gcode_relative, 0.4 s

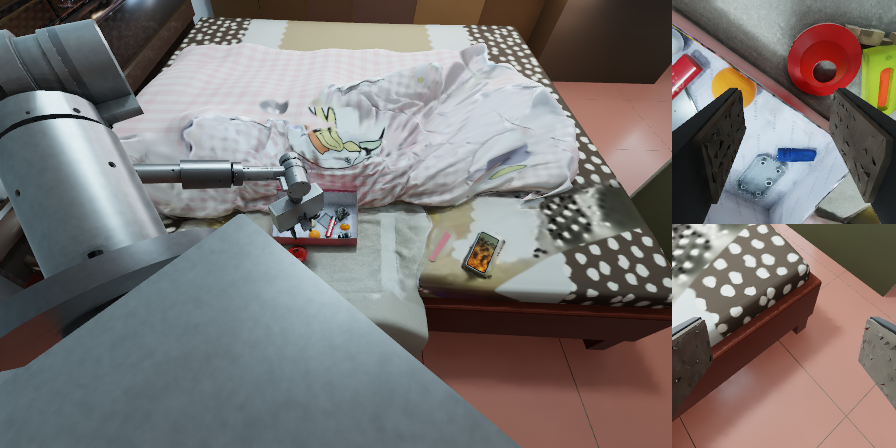R 729 -409 272, 74 -1 -68, -1 -100 0, 78. L 427 515 108, 4 4 -100, -97 23 -3, 45. Base. Head 42 53. Camera 68 41 914, 45 41 -80, 67 -74 0

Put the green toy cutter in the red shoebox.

T2 G91 G1 X-87.1 Y39.5 Z-12.0 A-1.5 B2.3 C15.7 S44.1
M100 (base) 0.0 0.0 0.1
